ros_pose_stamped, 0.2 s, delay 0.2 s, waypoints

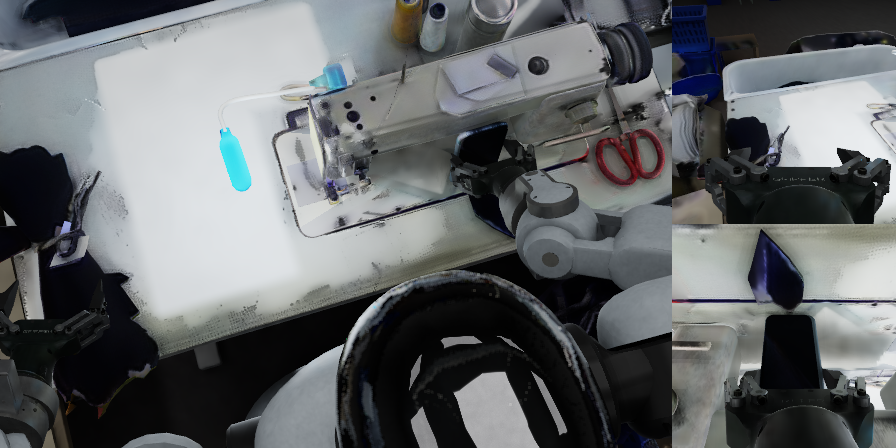R 350 -245 96, 64 1 -77, -1 100 1, 74. L 301 340 232, 77 -22 -60, -27 -96 1, 102. Camera 12 68 1359, 22 -7 -97, -28 -96 0
right_pose: {position: {x: 0.3497, y: -0.2453, z: 0.0959}, orientation: {x: -0.005, y: 0.941, z: 0.004, w: 0.338}}
right_gripper: {position: 0.0737}
left_pose: {position: {x: 0.3007, y: 0.3398, z: 0.2318}, orientation: {x: 0.885, y: -0.122, z: 0.444, w: 0.065}}
left_gripper: {position: 0.1018}

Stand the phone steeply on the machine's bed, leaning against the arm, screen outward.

right_pose: {position: {x: 0.3478, y: -0.2447, z: 0.0899}, orientation: {x: -0.006, y: 0.943, z: 0.002, w: 0.333}}
right_gripper: {position: 0.0589}
